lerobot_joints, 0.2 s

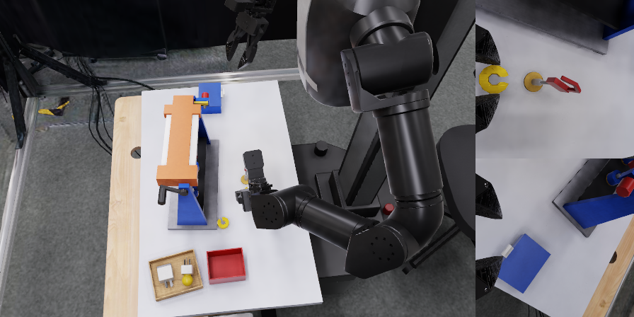R joints -7 -100 65 -141 -66 10 -22, 223 -265 192, 41 29 -86, 57 -82 0, 44. L joints 9 54 -40 -113 -2 22 -38, 218 129 58, 4 -58 -81, -100 -8 1, 34. Camera 312 724 1192, -5 -53 -85, -99 10 0
{"right_j1.pos": -7.4, "right_j2.pos": -100.1, "right_j3.pos": 64.8, "right_j4.pos": -141.4, "right_j5.pos": -65.5, "right_j6.pos": 10.4, "right_j7.pos": -21.8, "right_grip.pos": 47, "left_j1.pos": 8.5, "left_j2.pos": 53.8, "left_j3.pos": -39.6, "left_j4.pos": -112.7, "left_j5.pos": -2.4, "left_j6.pos": 21.7, "left_j7.pos": -37.6, "left_grip.pos": 37}

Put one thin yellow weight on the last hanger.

{"right_j1.pos": -7.4, "right_j2.pos": -100.1, "right_j3.pos": 64.8, "right_j4.pos": -141.4, "right_j5.pos": -65.5, "right_j6.pos": 10.4, "right_j7.pos": -21.8, "right_grip.pos": 48, "left_j1.pos": 3.0, "left_j2.pos": 49.3, "left_j3.pos": -44.4, "left_j4.pos": -110.8, "left_j5.pos": -6.7, "left_j6.pos": 22.2, "left_j7.pos": -41.5, "left_grip.pos": 24}
